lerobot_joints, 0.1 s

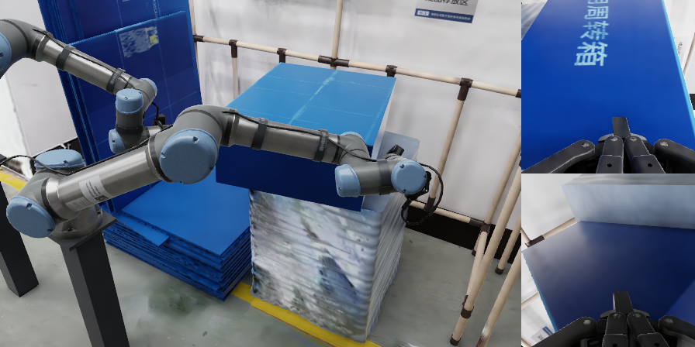R joints -147 -156 -36 -70 155 39, 578 -985 821, 79 44 -43, -57 25 -78, 0. L joints -149 -137 -70 -162 -122 85, 459 -436 804, 89 -45 -12, 11 -6 99, 0. Camera -507 -1305 1463, 70 48 -54, 57 -82 1
{"right_j1.pos": -146.7, "right_j2.pos": -155.9, "right_j3.pos": -35.5, "right_j4.pos": -69.8, "right_j5.pos": 154.6, "right_j6.pos": 38.8, "right_grip.pos": 0, "left_j1.pos": -148.7, "left_j2.pos": -137.0, "left_j3.pos": -69.7, "left_j4.pos": -161.8, "left_j5.pos": -121.6, "left_j6.pos": 84.9, "left_grip.pos": 0}

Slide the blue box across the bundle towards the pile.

{"right_j1.pos": -146.4, "right_j2.pos": -155.5, "right_j3.pos": -36.5, "right_j4.pos": -68.6, "right_j5.pos": 154.6, "right_j6.pos": 39.3, "right_grip.pos": 0, "left_j1.pos": -148.6, "left_j2.pos": -137.4, "left_j3.pos": -68.8, "left_j4.pos": -162.3, "left_j5.pos": -121.6, "left_j6.pos": 84.8, "left_grip.pos": 0}
